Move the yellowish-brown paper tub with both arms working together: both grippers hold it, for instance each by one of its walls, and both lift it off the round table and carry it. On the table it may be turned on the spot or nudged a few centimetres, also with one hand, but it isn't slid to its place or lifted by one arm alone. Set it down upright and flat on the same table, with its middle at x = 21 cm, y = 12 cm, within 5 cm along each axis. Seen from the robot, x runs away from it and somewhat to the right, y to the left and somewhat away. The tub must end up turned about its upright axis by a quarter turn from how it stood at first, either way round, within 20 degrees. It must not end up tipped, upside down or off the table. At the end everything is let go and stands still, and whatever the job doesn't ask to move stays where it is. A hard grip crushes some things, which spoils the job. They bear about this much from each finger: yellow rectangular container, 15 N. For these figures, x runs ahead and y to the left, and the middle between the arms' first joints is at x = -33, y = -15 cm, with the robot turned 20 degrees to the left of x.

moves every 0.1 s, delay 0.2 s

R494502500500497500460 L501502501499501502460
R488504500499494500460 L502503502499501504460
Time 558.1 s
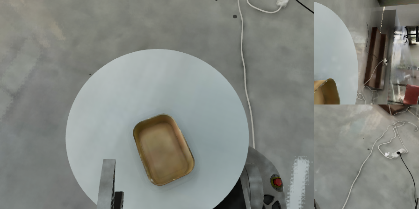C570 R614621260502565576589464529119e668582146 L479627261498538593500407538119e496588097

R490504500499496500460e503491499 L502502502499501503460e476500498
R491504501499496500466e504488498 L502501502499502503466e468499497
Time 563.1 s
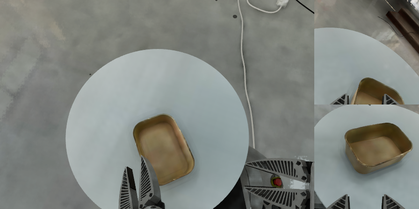C570 R547645262434572523512479597039e662593188 L487644269487554583575451544039e470610118

R485502503500493500500 L503504503498502505500e511507504
R485502503500493500500 L502503503499502505500e515506502
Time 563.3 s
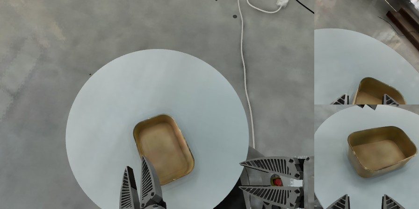C570 R544646262433571520508480598039e660595191 L487645270486555583577454544039e470611119

R485501504500493501500 L503504502499502504500
R485501503499493501500 L503504502499502505500
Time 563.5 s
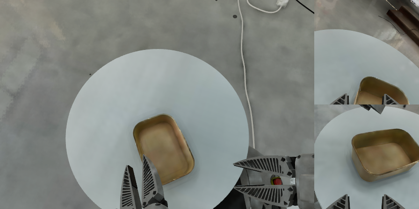C570 R541647262432572516502480598039e658597194 L488646270485555582580458543039e472612120

R485502503499494501500 L502504503498502505500
R485502503500494501500 L502504503498502505500e512506505
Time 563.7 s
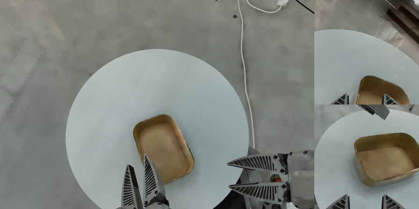C570 R538648262431571511497482598039e655598197 L488647271484555582582461542039e473613121

R485503502500493501500 L502503503499502505500e516505503
R485503502500493501500 L503504502499502504500
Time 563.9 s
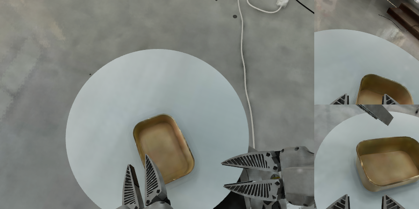C570 R536649262430571509494482598039e654599199 L488647271483556581583464542039e473614122

R485503502500493500500 L503504502498502504500
R485503501499493500500 L503504502498502505500
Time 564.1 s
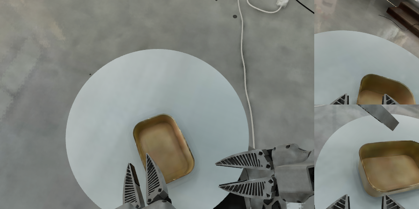C570 R533650263430571505490482598039e651600202 L489648271482556581585467541039e476615122

R490500502500496501500 L501502502499501504500e512503502
R492501502500497501500 L501502502500501503500e515502500
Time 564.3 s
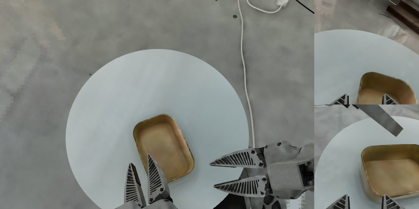C570 R531651263430571502485483597039e649601204 L489649272482556581586470540039e476615123

R491504501500496500500 L503503501499501502500
R490503501500495500500 L502505500498501503500
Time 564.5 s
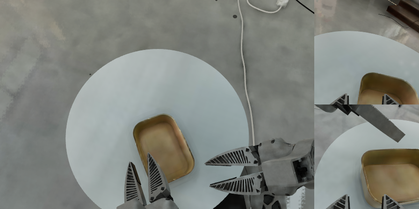C570 R529651263429570499482483597039e646602207 L489649273481555581588473540039e478616124

R490502501500495500500 L501503501499501503500
R492502501499496500500 L501502502499501503500
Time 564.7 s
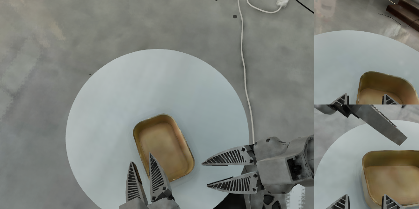C570 R527652263429570497479483596039e645602208 L490650272480556580588475539039e479617124

R492502500499496500500 L501502502499501503500e511502501
R494502501e498494509 L501501502e513501500
